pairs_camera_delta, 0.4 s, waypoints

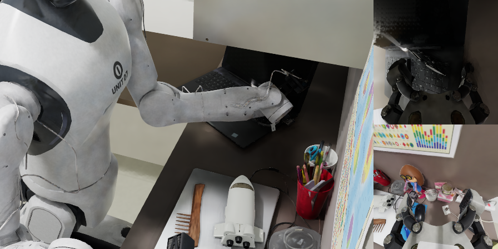R 50 297 725, 96 25 10, -9 63 -77, 120. L 299 -55 1530, 26 2 96, 63 75 -19, 120. Camera 967, 0 -77 -64

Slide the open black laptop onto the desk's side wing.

L: position x=-13 y=-24 z=+24 rotation rx=+1.0 ry=-1.8 rz=-1.8
